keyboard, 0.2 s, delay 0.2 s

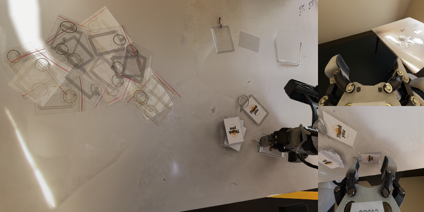R 527 693 81, 1 100 0, 98 -1 -19, 66. L -435 402 30, 34 26 90, 94 -1 -35, 126. Camera 708, 34 92 20, 94 -35 0

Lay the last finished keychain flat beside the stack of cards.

R> d10 r44 s4 z25
